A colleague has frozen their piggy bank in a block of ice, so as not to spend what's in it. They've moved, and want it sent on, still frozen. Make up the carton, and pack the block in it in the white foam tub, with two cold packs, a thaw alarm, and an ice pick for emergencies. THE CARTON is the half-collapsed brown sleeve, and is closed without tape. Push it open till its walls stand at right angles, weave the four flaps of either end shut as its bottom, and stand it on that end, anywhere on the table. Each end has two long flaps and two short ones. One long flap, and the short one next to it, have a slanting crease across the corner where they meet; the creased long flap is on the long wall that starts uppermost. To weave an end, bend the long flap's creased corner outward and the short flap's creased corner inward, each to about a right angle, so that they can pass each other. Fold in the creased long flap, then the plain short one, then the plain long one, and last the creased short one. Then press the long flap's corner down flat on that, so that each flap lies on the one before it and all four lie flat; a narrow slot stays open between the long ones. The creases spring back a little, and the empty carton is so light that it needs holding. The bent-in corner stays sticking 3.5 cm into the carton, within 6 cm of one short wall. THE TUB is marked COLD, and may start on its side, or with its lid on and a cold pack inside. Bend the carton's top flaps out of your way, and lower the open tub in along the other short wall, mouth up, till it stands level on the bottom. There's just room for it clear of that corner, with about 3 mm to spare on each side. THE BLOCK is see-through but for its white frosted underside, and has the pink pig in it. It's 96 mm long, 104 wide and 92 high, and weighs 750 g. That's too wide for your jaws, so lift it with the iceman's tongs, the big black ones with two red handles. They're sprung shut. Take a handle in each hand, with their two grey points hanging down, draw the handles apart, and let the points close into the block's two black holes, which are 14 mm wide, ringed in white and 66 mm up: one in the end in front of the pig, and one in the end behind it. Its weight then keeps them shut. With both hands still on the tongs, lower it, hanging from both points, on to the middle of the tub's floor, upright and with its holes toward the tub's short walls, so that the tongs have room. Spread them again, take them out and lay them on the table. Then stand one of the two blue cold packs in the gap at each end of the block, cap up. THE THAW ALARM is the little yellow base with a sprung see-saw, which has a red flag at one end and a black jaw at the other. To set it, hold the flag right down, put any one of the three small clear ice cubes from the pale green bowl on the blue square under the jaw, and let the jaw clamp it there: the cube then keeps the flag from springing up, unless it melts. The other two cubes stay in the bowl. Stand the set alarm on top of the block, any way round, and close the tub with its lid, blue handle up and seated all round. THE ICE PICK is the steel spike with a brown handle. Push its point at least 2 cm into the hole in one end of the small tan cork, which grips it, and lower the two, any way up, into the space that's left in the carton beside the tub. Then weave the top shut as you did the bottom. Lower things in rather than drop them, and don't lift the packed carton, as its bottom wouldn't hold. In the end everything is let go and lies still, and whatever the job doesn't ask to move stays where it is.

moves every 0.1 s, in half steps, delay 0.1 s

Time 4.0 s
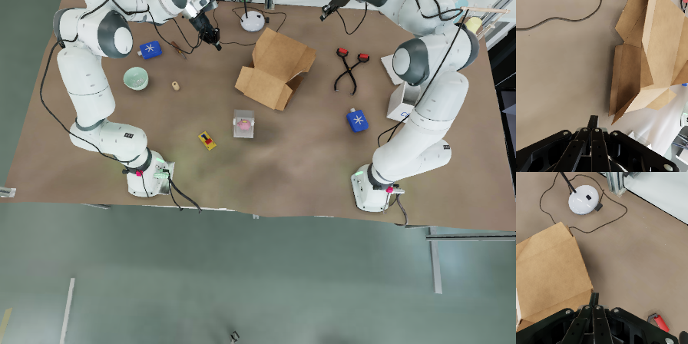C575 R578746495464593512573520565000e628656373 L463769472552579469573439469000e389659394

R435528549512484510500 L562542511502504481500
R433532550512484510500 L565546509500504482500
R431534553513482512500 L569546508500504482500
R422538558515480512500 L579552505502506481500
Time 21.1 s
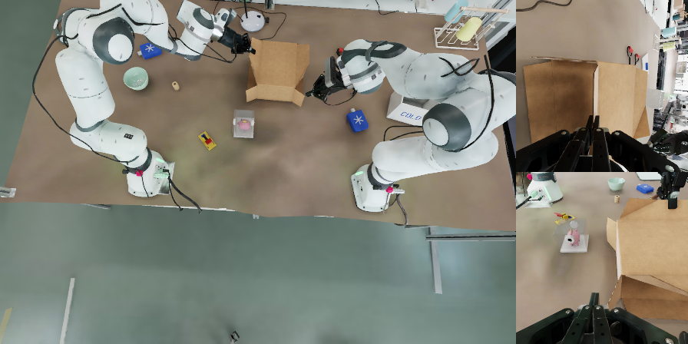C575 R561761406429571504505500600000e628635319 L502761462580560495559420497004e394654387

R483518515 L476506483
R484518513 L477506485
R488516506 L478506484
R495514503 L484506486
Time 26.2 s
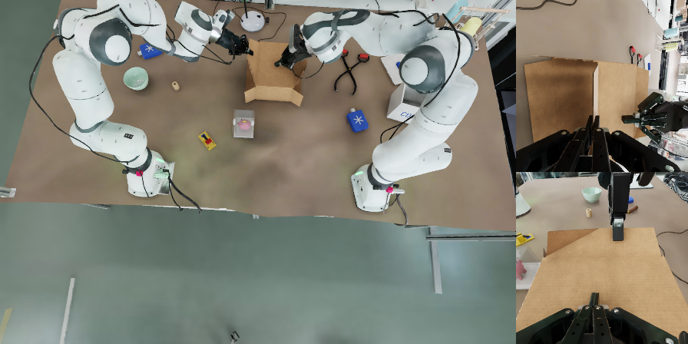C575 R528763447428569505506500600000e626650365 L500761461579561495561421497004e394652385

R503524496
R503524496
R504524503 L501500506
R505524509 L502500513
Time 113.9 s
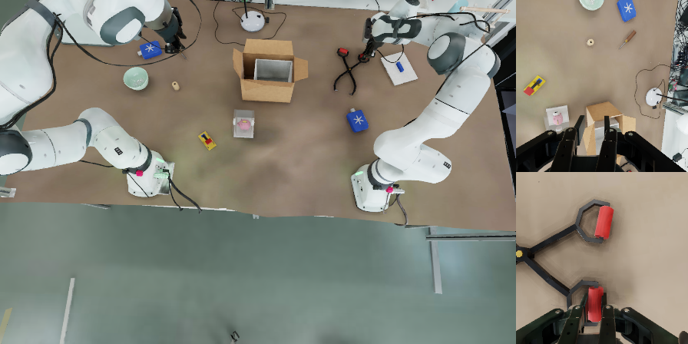C575 R649800488483599504518499598021e665673384 L442689412510594533510466594031e348644309

R498506501500504500479
R498506501500504500479
R498506501
R498506501
R498506501
R498506501
R498506501
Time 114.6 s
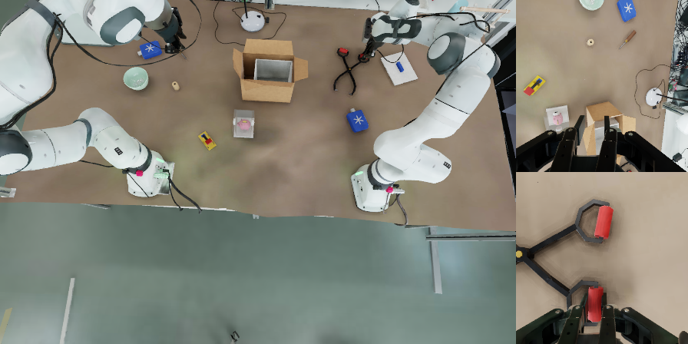C575 R649800488483599504520500598021e665673384 L442689412510594533510466594031e348644309

R498506501
R498482501
R498460501
R492430502
R486402503504500500490
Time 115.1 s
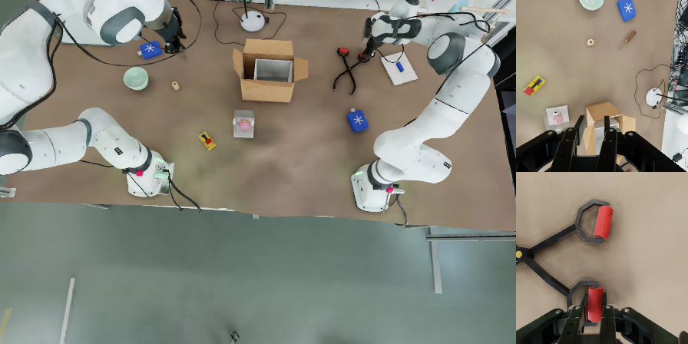C575 R649799489484599505520499598021e665672383 L442689412510594533510466594031e348644309

R479378497
R482390487
R475388481503498501490
R468390481505498502490
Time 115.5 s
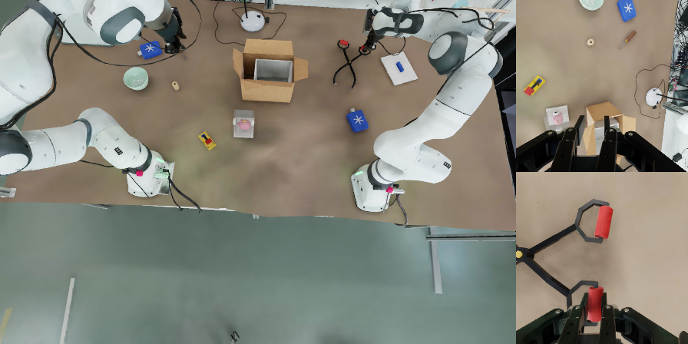C575 R647788493485599508520495598021e663669381 L442689412510594533510466594031e348644309

R458388479506498504490
R463406472505500504490
R460402471505500504490
R460400471506500504490
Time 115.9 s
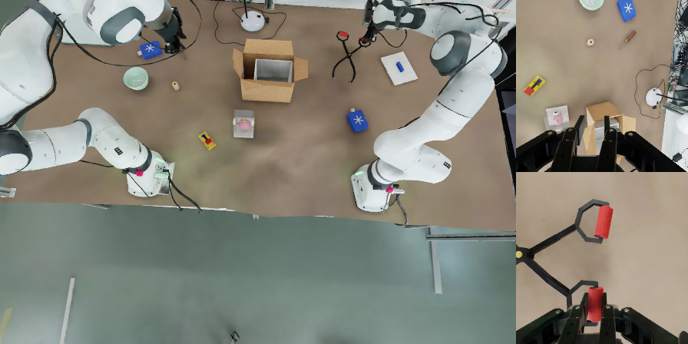C575 R642777496486598513518490598021e660663378 L442689412510594533510466594031e348644309

R455392473507498505490
R461406473507500505490
R461402473507500505490
R461402473507500505490
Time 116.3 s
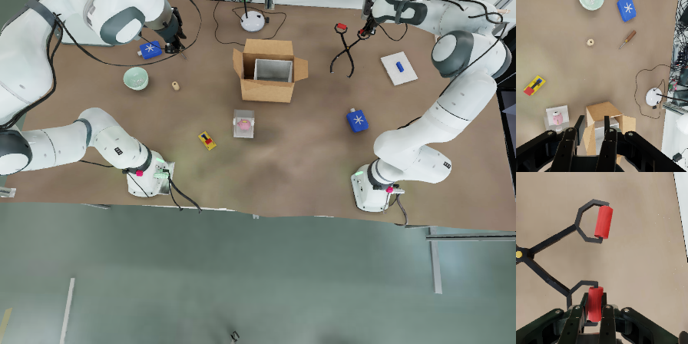C575 R636765497485597518517485597021e658658374 L442689412510594533510466594031e348644309

R456394475509500504490
R462410474506500504490
R461408473508500503490
R460406473508498503490
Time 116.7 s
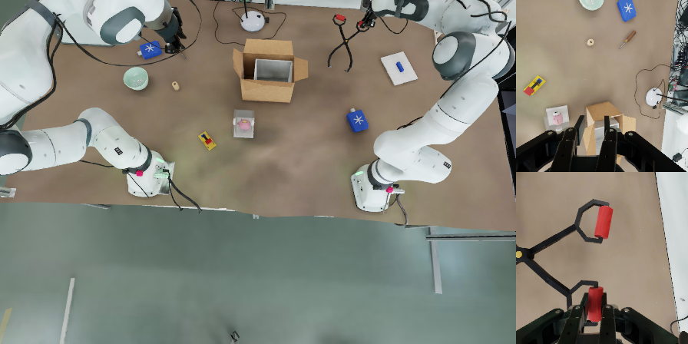C575 R631754499485596523516480596021e655654370 L442689412510594533510466594031e348644309

R456398475509498504490
R462412474506500504490
R462410474508500503490
R459408476508500503490
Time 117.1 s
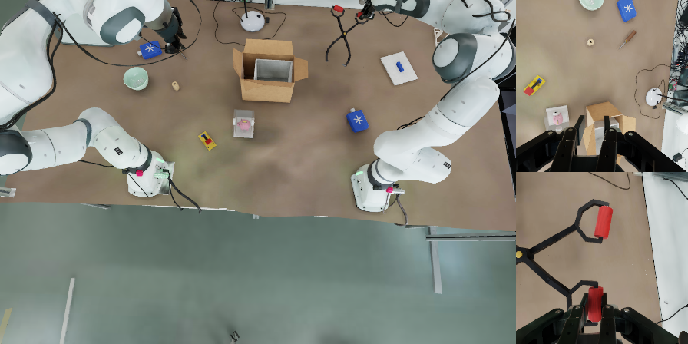C575 R626743500485595528515474595021e652651367 L442689412510594533510466594031e348644309

R453402479508498503490
R460414478506498504490
R458410479508498503490
R455406482508500503490
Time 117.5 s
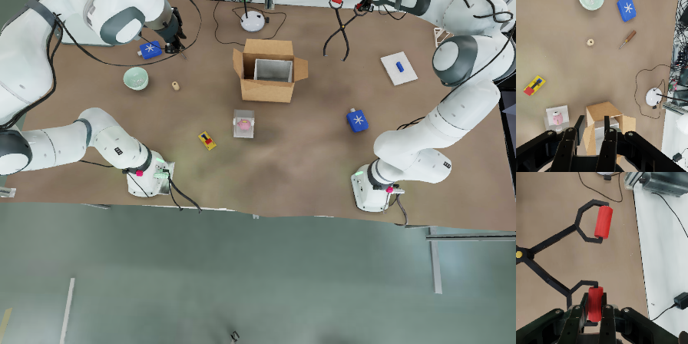C575 R621733501485593533514469594021e650648363 L442689412510594533510466594031e348644309

R450396485508500503490
R456410484506500504490
R456408484506498504490
R455406482506498504490
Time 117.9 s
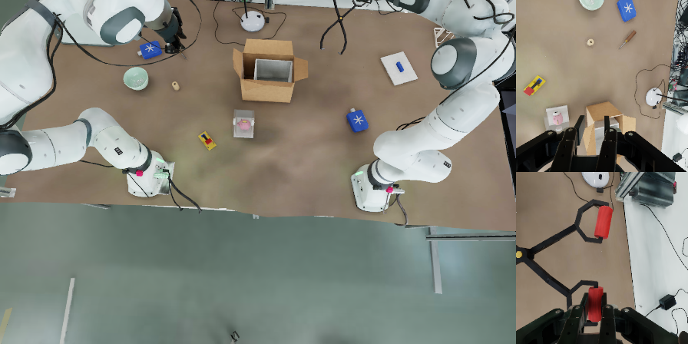C575 R615722503485591539514463592021e647646361 L442689412510594533510466594031e348644309

R452400484506498504490
R459414481
R456410480504498503490
R454406481506496504490
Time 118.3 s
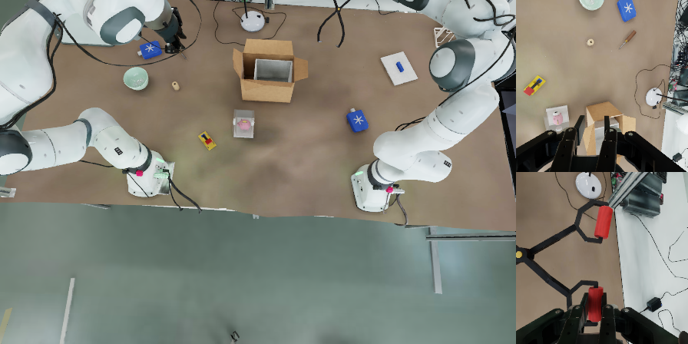C575 R610711505485589543513458590021e645645359 L442689412510594533510466594031e348644309

R450398485508496503490
R457414482505498502490
R456412480505498502490
R457410482505498502490
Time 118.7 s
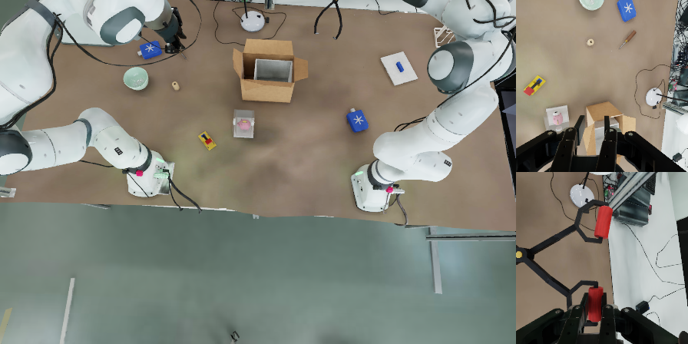C575 R604700506483586548512453588021e643644358 L442689412510594533510466594031e348644309

R454402485507498501490
R462416483
R461414482505498497490
R461410484507498496490
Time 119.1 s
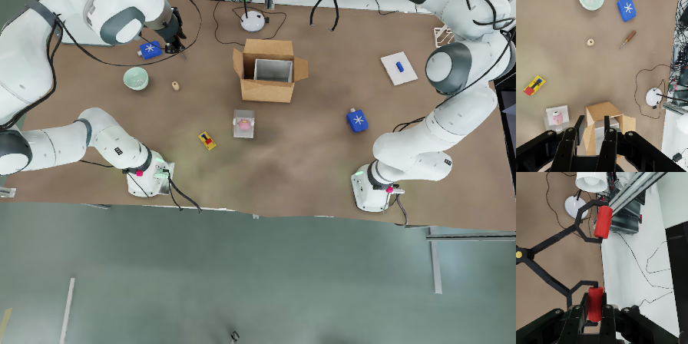C575 R598689507482584552512450586021e641644357 L442689412510594533510466594031e348644309

R457402486509498495490
R463418485507498496490
R456420480507498496490
R449422474509498495490
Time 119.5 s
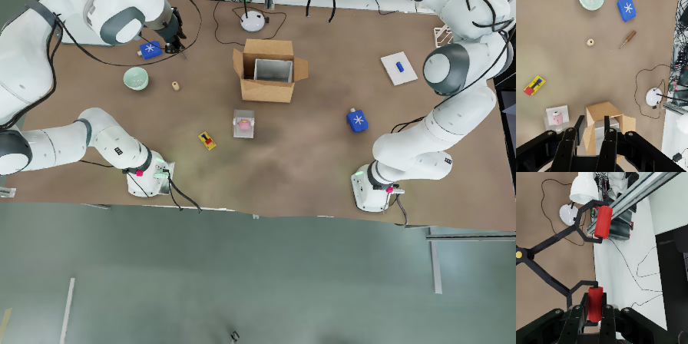C575 R592678508481581556511445583021e639644357 L442689412510594533510466594031e348644309

R441418472512498496490
R449432470509498495490
R443438459509498495490
R438444453511498495490
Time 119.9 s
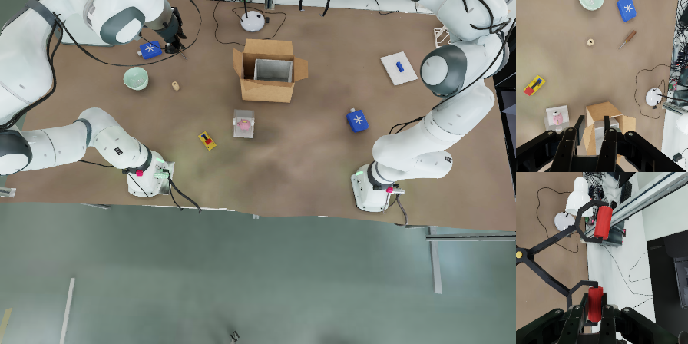C575 R583670507481577560510440580021e637643357 L442689412510594533510466594031e348644309

R427446445513498495490
R439452450513498495490
R439466441512500494490
R440478434512500494490
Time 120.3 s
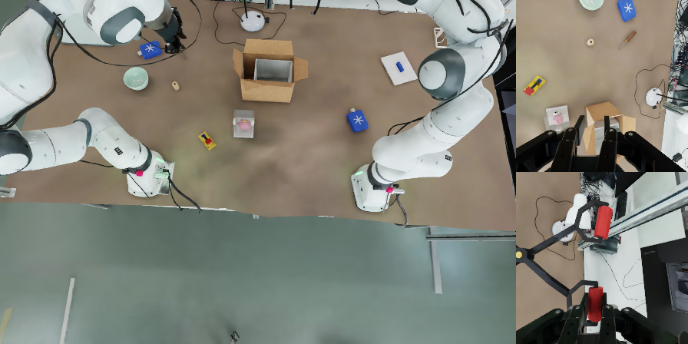C575 R572664503480574564509436576021e634642354 L442689412510594533510466594031e348644309

R431484427514500493490
R446488433512500494490
R447490431512502492490
R448490428512502494490
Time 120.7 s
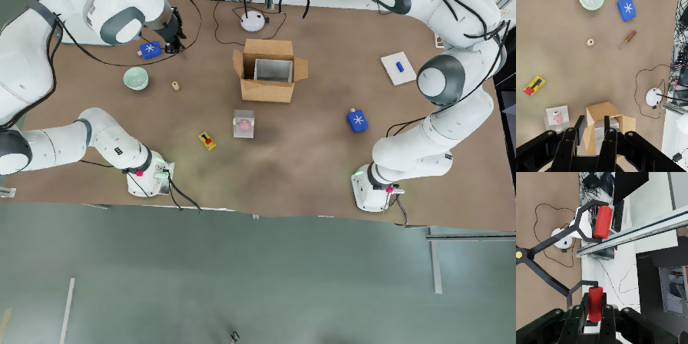C575 R561664497480571568507432573021e631640350 L442689412510594533510466594031e348644309

R440488425514502493490
R452490432512502494490
R451490431512502494490
R451490431512502494490
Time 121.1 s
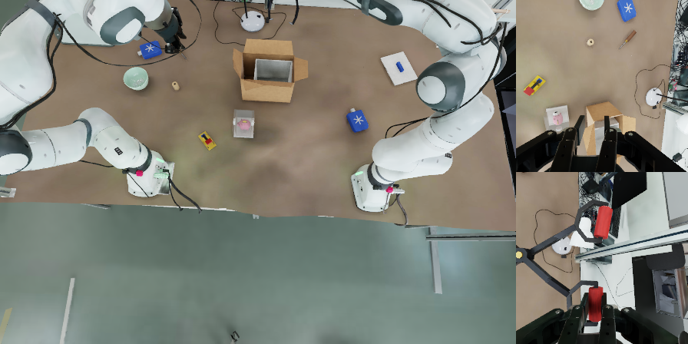C575 R551663490481567572507428569021e629639346 L442689412510594533510466594031e348644309

R443490428514502493490
R454490436512502494490
R452490432512502494490
R450488433512502494490
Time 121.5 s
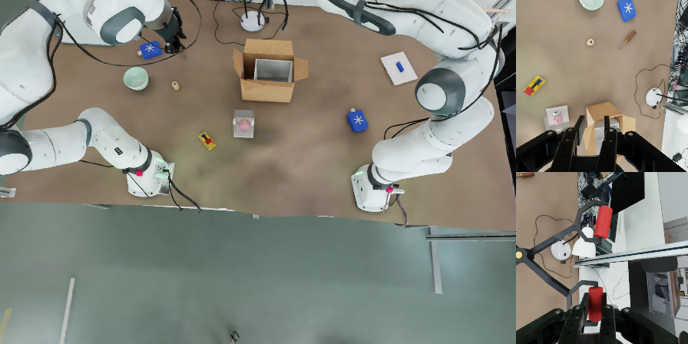C575 R541663484481563575506424565021e627638343 L442689412510594533510466594031e348644309

R444488430515502495490
R458490439512502494490
R457492434512502494490
R457492432514502493490
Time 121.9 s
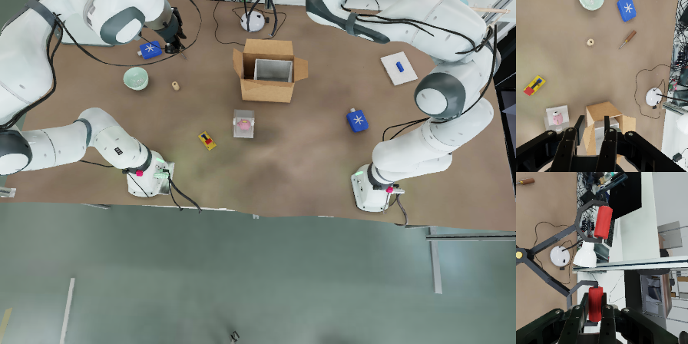C575 R530663477481559578505421561021e625638342 L442689412510594533510466594031e348644309

R451494426516504492490
R465494435512504492490
R468502429512504492490
R474506426513504491490
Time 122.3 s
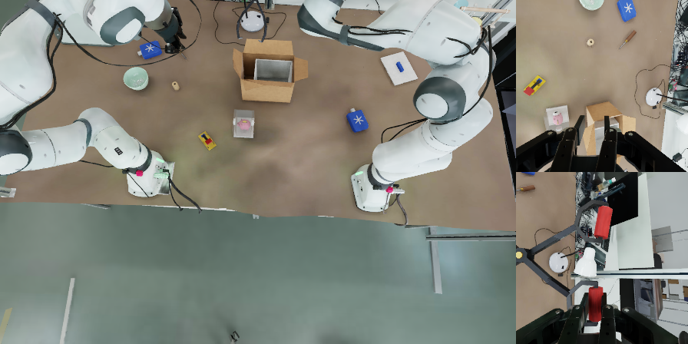C575 R520664469481555581503417556021e624638340 L442689412510594533510466594031e348644309

R472512418516506492490
R486510429513506491490
R494514422513508491490
R501518419515508490490
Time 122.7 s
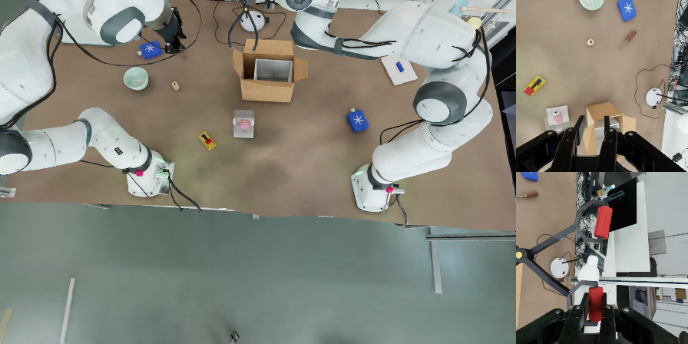C575 R512668460480551584502415552021e622638338 L442689412510594533510466594031e348644309

R502524411518508491490
R510518423515508490490
R518524421515508490490
R524526420518508491490
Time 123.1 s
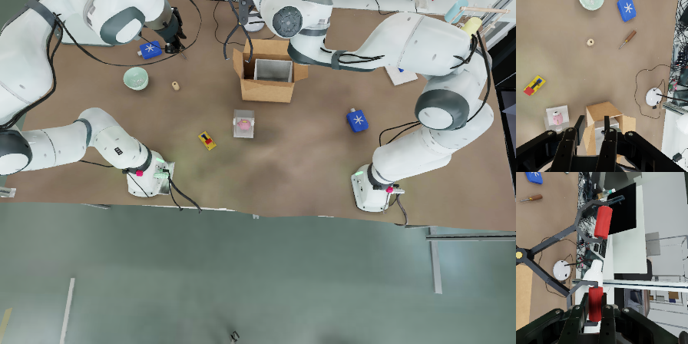C575 R507673450481547586501412548021e622637334 L442689412510594533510466594031e348644309

R528534414520508490490
R532526426518510491490
R533528425518510491490
R533526423520510490490
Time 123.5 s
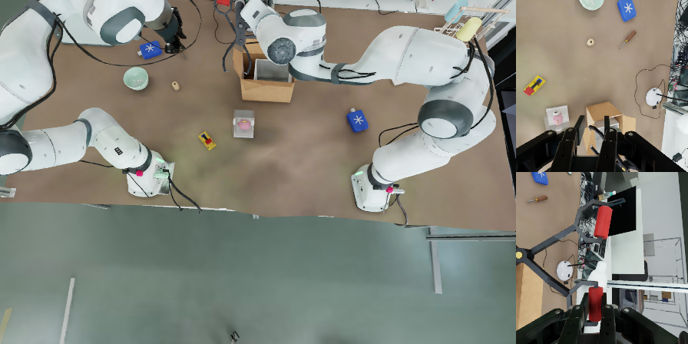C575 R505680440482542589500410543021e621636329 L442689412510594533510466594031e348644309

R532532417520508490490
R534524431518508491490
R534524431518508491490 L512500492
R534524431521510492490 L523500484
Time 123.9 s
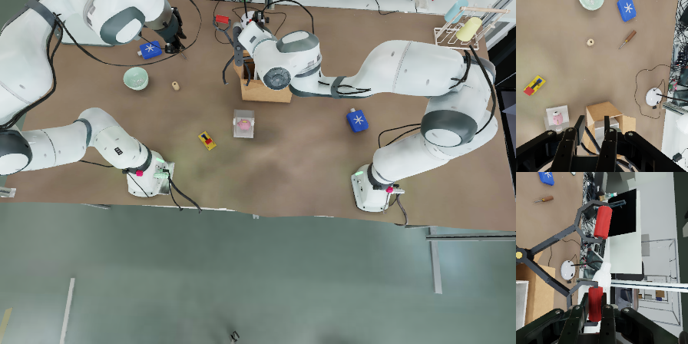C575 R503688430482539591498408539021e621636325 L442689412510594533510466594031e348644309

R533530423522510491490 L535502476
R532522434521508492490 L534500478
R531522433521508492490 L547502469
R532522434521508494490 L563502461
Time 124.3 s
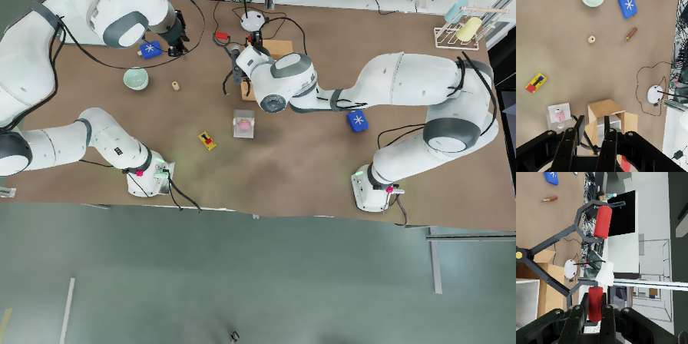C575 R502695419484534593497406534021e621636322 L446689408510594533511466593031e349643309

R531528428523508493490 L579502453
R530522440521508492490 L569500463
R527528439521508492490 L574498465
R524532441519506493490 L578496465
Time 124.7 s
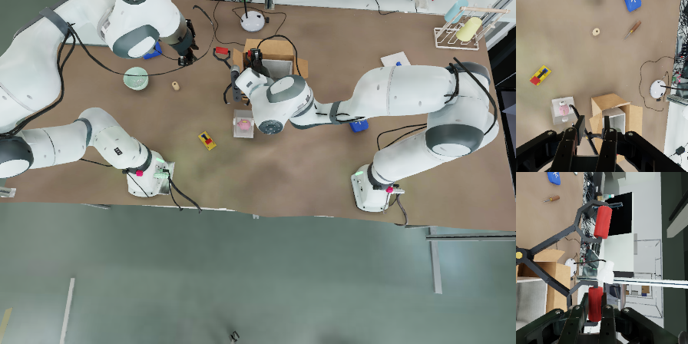C575 R502700409485528595496404527021e620636321 L455690401510594534511465593031e351643309

R518540439519506493490 L584494462
R517538449514506493490 L575494466
R516534461512506492490 L570502474
R515526472510506493490 L560508481
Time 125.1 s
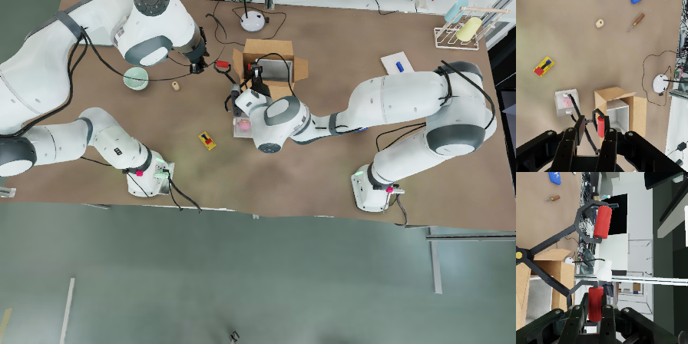C575 R502705399486522596496403522021e618637322 L464690394510593534511465593031e354641310

R517520480510506493490 L555510485
R519516484510506493490 L548510489
R520510490510504493490 L538512496
R521502496508504494490 L530512502
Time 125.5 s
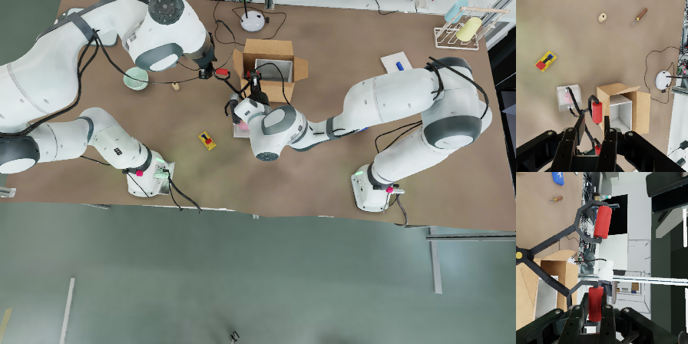C575 R501709396486521597495402521021e616637326 L470692392510594534511465593031e357640312

R522498500508504494490 L523514506
R525494501509506495490 L520516508e525494501
R525492501509506495490 L518518509e526496498
R525492501509506495490 L516520510
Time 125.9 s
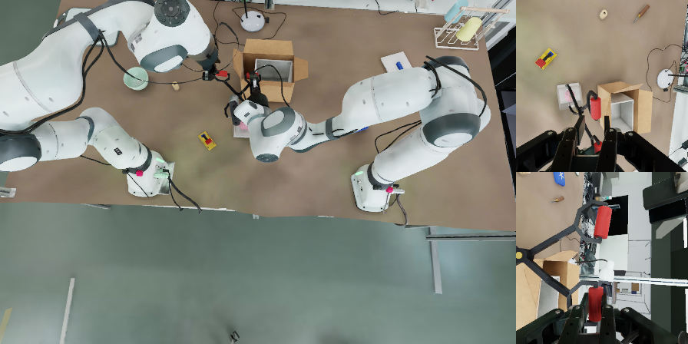C575 R501709396486521597495402521021e616638326 L472694392510594533510466593031e359639313

R523494502508504494490 L512516510
R523494502508504494490 L509512509
R523494502508504494490 L506508508
R523494502508504494490 L506506508
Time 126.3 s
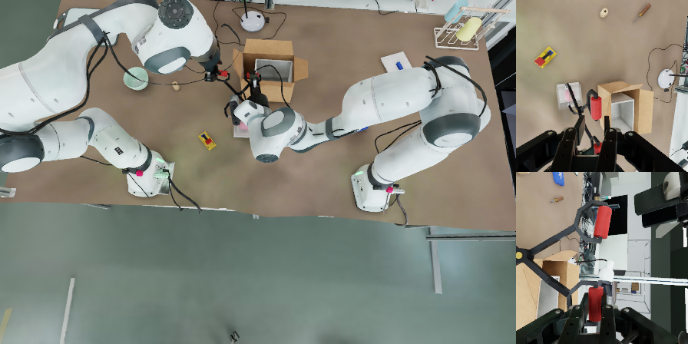C575 R501709396486521597495402521021e616638326 L472695393510594533510466593031e360639312

R523494502508504494490 L505504506
R523494502508504494490 L505504504
R521494501508504494490 L505502504
R516494501506504495490 L505502504
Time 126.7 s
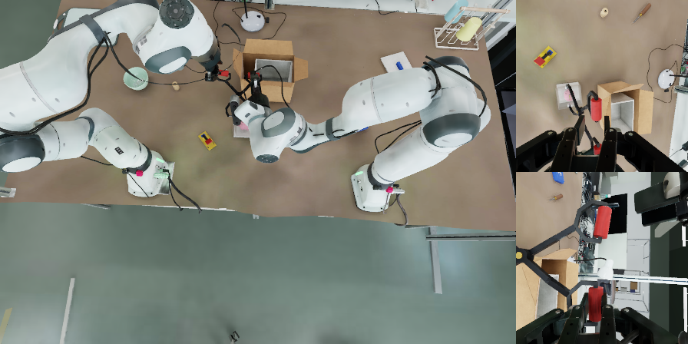C575 R503709396488520597494402519021e616638326 L473696393510594533510466593031e361639312

R511494499 L505502504
R507494501 L505502504
R504494500 L505502504
R504496500 L505502504
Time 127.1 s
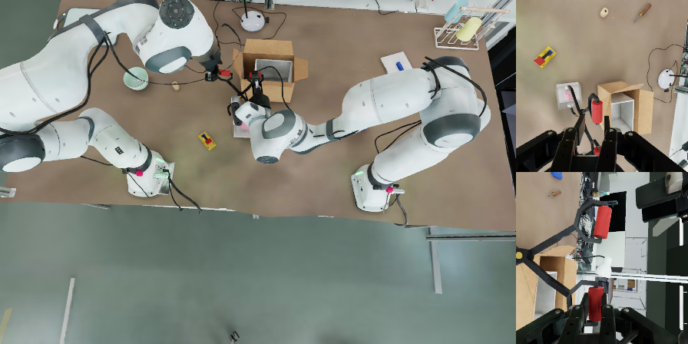C575 R504709396489518598494402518021e616638326 L473696393510594533510466594031e361639312

R504496500 L504500503
R504496500
R504496500
R504496500 L502496499
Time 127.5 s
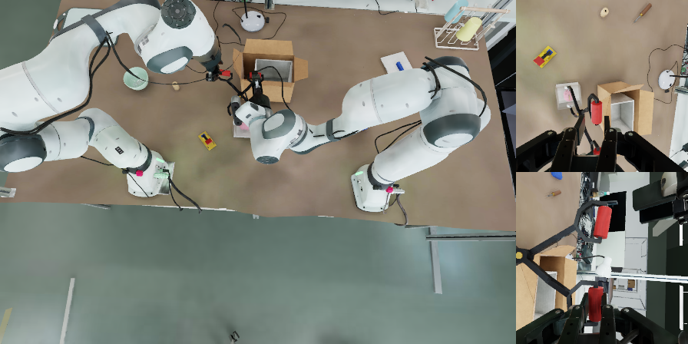C575 R504709396489518598494402518021e616638326 L473697393510594533509466594031e362639312

R504496500 L502496499
R503496501 L502496499
R502496499 L500496500
R502496499 L500496500
L500496500
L500496500
L500496500
L500496500
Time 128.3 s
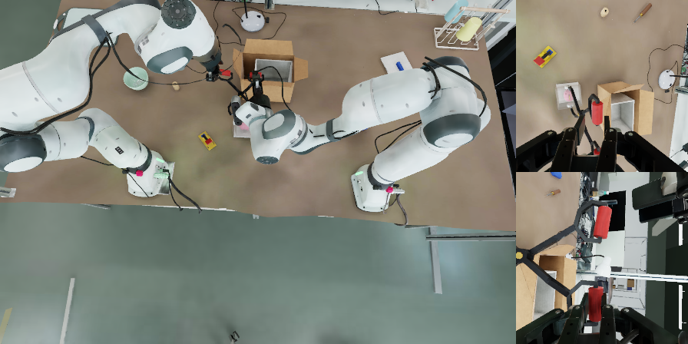C575 R504709396489518598494402517021e616638326 L473697393510594533510466594031e362639312

L500496500
hold
hold
hold
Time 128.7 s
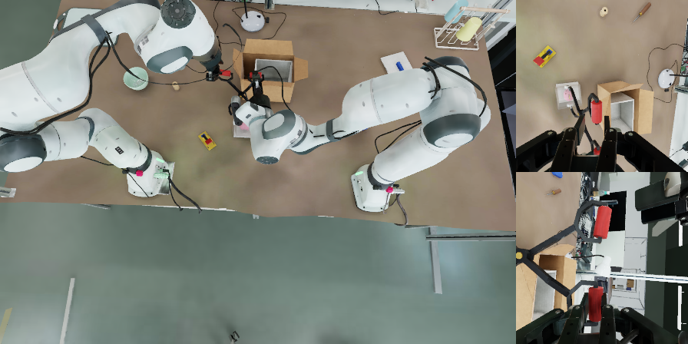C575 R504709396489518598493402517021e616638326 L473696393510594533510466593031e362639312

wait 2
L502516504501500502500
L504532507505502504500
L505552515505502504500
L507570523505502504500
L505572527506500504500
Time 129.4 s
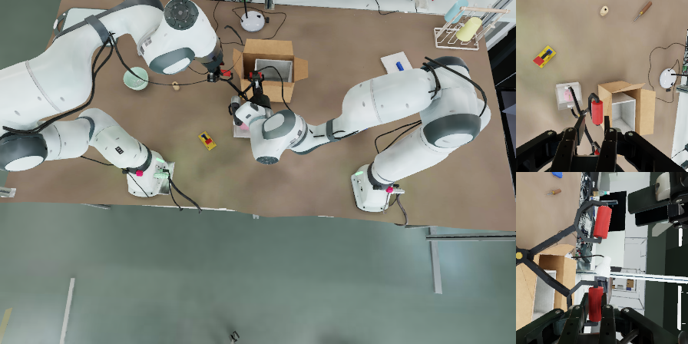C575 R504709396489518598493402517021e616638326 L474700394509594532511467594031e363638313

L500566527506500504500e520498499
L497552524508500503500e517500494
L497540520508500503500
L496526513507500501500
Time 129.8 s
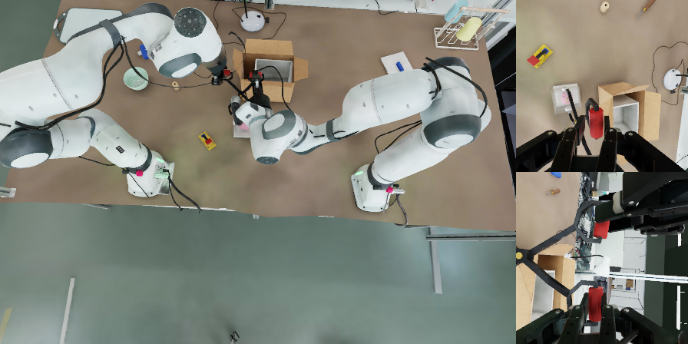C575 R504708396489517598493402517021e616637326 L475708397508594533511467594031e366637314

L495516507505502502500
L496510505504502500470
L496508505504502500470
L496508505504500500471
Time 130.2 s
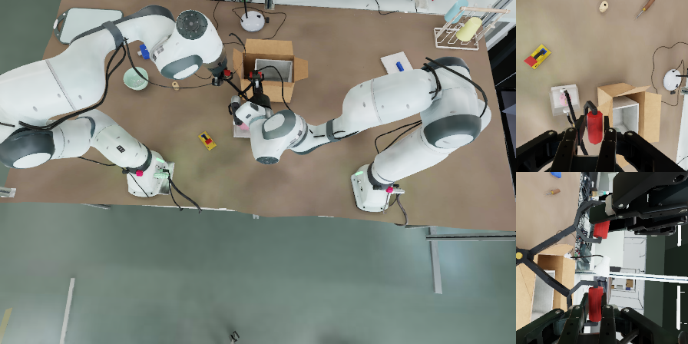C575 R504708396489517598493402517021e616637326 L475709398508594533511466594022e367637314

L496508505504500500479
L496508505504500500479
L496508505504500500478
L496508505
L496508505
L495508503
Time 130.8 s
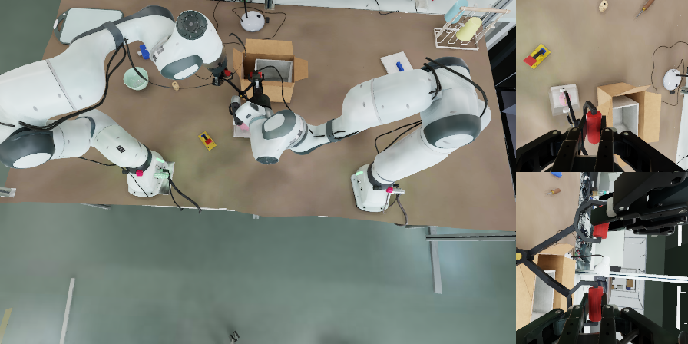C575 R504708396489518598493402517021e616637326 L476710398509594533511466593022e367637314

L492506502
L492502502
L492502502
R500500500500498504490 L487504502
